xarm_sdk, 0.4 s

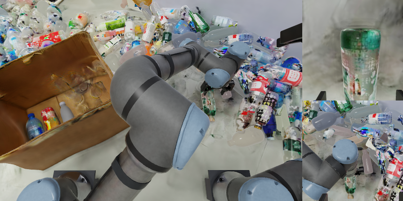R 372 -356 595, 43 0 -90, 2 -100 0, 88. L 451 -320 118, -12 0 -99, 2 -100 0, 87. Camera 74 6 937, 38 0 -92, 0 -100 0
right.set_servo_cartesian([372.0, -355.7, 595.4, 179.7, -25.6, 1.0])
right.set_gripper_position(850)
left.set_servo_cartesian([450.8, -319.9, 117.9, -179.9, 7.1, 1.2])
left.set_gripper_position(849)

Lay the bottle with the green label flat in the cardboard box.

left.set_servo_cartesian([449.6, -322.9, 106.8, -180.0, 7.1, 1.1])
